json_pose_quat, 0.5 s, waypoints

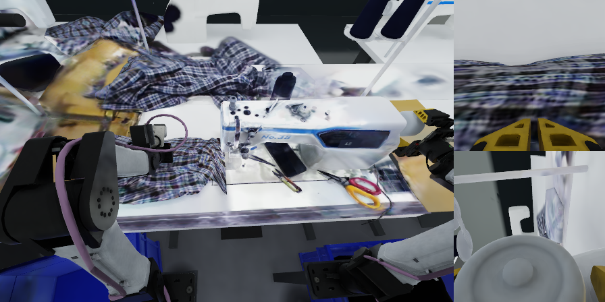R 386 -526 171, 99 10 -13, -13 4 -99, 94. L 432 282 20, 70 -1 -71, -2 -100 0, 5. Camera 20 83 596, 56 -5 -82, -6 -100 3
{"right": {"position": [0.386, -0.526, 0.171], "rotation": [0.500, -0.545, 0.517, -0.431], "gripper": 0.094}, "left": {"position": [0.432, 0.282, 0.020], "rotation": [0.002, 0.925, -0.007, 0.381], "gripper": 0.005}}

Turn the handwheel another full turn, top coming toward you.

{"right": {"position": [0.351, -0.520, 0.177], "rotation": [0.365, -0.631, 0.627, -0.276]}, "left": {"rotation": [0.002, 0.926, -0.006, 0.378]}}
